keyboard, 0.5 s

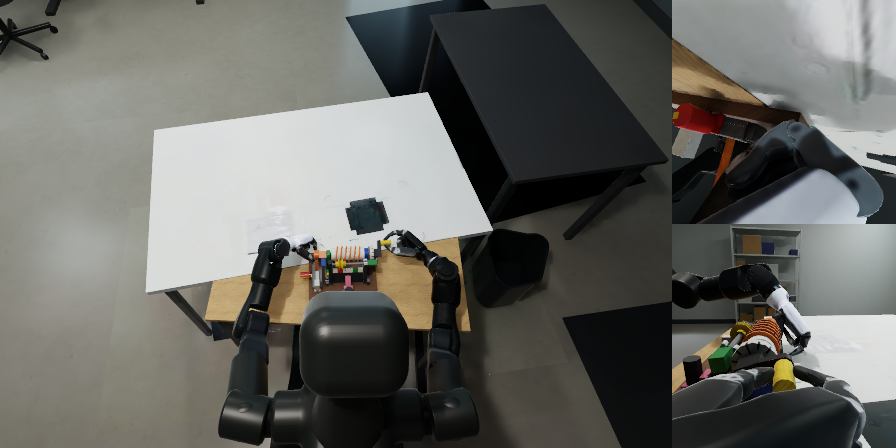R 169 1161 644, -100 -1 -4, -4 -2 100, 15, tips -22 108 163, -23 145 179, -27 98 112, -47 103 114, -64 103 107. L -66 1251 634, 75 56 -36, 26 25 93, 0, tips 47 119 155, 48 146 158, 42 111 103, 62 113 95, 77 117 89. Camera 1272, 0 85 52, 100 0 0

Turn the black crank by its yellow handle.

R> f4 s1 j1 x15
